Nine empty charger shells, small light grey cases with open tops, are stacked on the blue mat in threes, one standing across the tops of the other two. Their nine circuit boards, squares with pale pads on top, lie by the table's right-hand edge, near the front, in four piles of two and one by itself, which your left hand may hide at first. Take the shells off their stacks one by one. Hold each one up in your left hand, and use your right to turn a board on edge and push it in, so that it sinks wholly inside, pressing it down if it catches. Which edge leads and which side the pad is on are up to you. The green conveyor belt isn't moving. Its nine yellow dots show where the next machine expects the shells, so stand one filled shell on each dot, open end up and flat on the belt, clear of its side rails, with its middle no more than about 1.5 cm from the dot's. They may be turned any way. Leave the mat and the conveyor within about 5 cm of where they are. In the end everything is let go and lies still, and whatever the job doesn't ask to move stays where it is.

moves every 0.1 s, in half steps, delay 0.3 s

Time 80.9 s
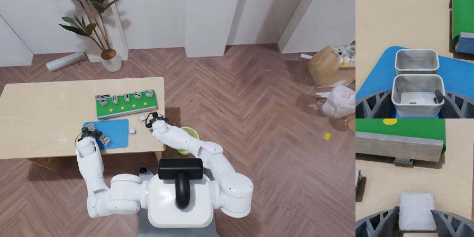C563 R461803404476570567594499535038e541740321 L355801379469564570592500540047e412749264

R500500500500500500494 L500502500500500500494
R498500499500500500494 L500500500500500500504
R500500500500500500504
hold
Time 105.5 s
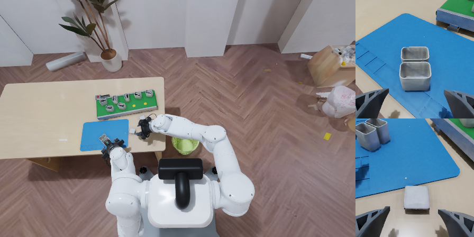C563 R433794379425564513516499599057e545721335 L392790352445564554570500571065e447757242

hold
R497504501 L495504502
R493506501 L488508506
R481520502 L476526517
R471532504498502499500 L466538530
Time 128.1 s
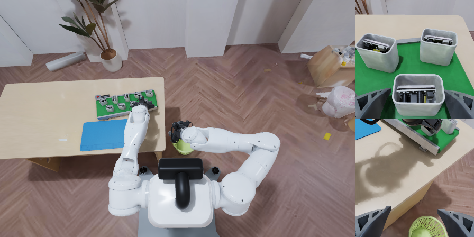C563 R493769371454570554566487574057e598713322 L441791430495564576600500507060e434751303

R495498491
R497498492
R497500492
R495498491
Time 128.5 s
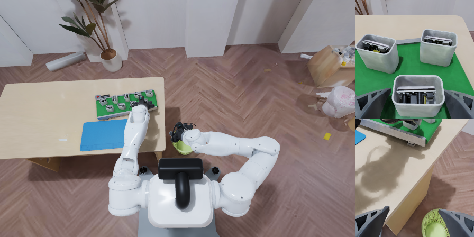C563 R495770370456570556578498563058e599717319 L441791430495564576600500507060e434751303

R496500494
hold
hold
hold
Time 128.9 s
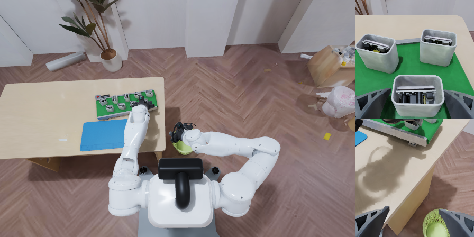C563 R495770369455570556577499563058e599717319 L441791430495564576600500507060e434751303

L501486494
L500472487
L502438463
L502414439
L507410421
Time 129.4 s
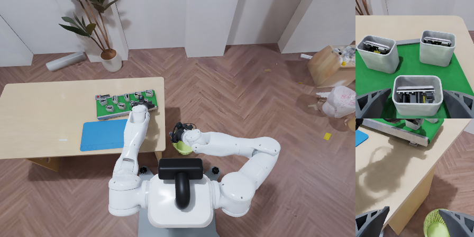C563 R495770369455570555577499564058e599717319 L441790430495565576600500507060e434751303

L507424410e458508440
L510440414e430492447
L504448422
L507468448
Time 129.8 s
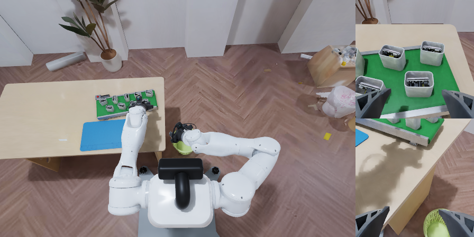C563 R495770369455570555577499564058e599717319 L442774417495565576600499508060e432754294

L504484473e469488485
L501494489e476488495
L500498496
hold
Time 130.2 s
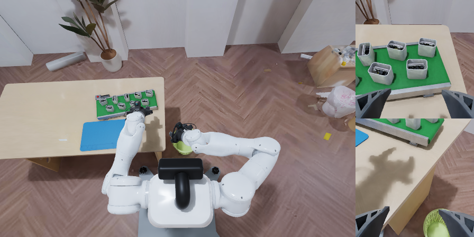C563 R495770369455570555577499564058e599717319 L443765404495564576600499508060e423753286

hold
hold
hold
hold
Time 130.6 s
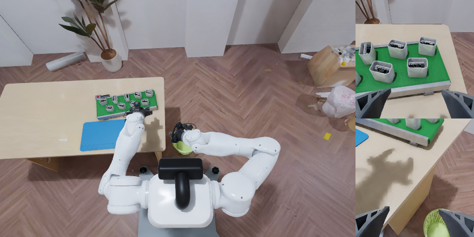C563 R495770369455570555577499564058e599717319 L443765403495564576600500507060e420752286

hold
hold
hold
hold
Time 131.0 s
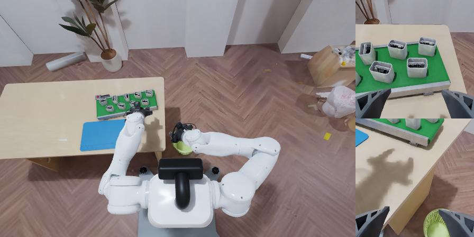C563 R495770369455570555577499564058e599717319 L443765403495564576600500507060e420752286

hold
hold
hold
hold
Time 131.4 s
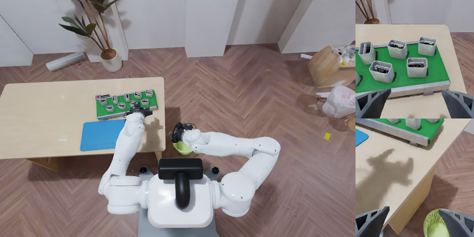C563 R495770369455570555577499564058e599717319 L443765403495564576600500507060e420752286

done
